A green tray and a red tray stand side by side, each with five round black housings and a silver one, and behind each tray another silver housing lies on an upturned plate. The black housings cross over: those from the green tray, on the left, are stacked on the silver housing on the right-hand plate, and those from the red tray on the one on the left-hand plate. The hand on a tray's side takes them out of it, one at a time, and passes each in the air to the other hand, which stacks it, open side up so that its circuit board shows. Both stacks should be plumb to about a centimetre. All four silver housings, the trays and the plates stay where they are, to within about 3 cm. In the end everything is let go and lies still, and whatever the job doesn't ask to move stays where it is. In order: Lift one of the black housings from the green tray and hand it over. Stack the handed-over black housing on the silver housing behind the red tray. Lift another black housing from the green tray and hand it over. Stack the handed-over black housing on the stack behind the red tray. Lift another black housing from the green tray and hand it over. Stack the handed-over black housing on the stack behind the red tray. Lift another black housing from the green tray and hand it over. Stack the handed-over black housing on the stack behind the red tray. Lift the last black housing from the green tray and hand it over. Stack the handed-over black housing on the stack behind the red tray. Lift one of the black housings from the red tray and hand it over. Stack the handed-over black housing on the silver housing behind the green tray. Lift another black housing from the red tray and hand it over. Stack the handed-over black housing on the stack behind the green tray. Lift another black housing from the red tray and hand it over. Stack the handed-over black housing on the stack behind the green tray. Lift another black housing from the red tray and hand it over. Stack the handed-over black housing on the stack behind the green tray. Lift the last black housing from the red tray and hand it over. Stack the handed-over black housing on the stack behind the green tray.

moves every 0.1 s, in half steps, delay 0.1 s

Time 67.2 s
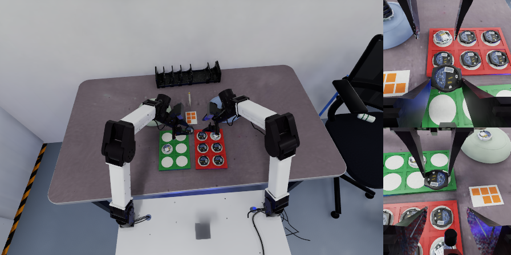C556 R508706392430571502503501600060 L491707389570571501502500400046

R485500493 L505500504
R490502497 L506502502
R487500500 L508500502496504499490
R483502501 L509500505
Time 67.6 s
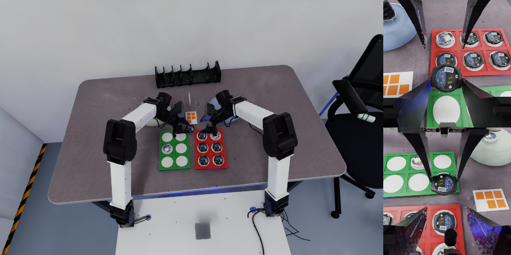C556 R505707391430571501502501600060 L492706391570571501502500400046

R483502501 L510502501
R485502501 L510502501
R489500501 L509502499
R495500503 L507502498
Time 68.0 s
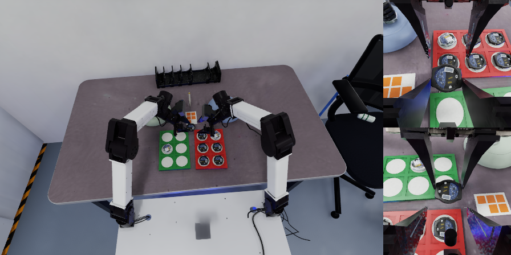C556 R502707391430571500501501600060 L493706392570571500501499400046

L506502496
L506502496
L504502495
L504502495
L503502497
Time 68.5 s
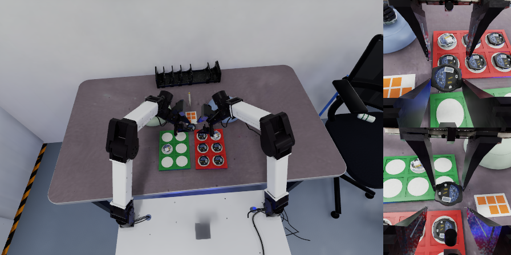C556 R502707391430571500502501600060 L493706392570571500501499400046

hold
hold
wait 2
R494502500
R485504500
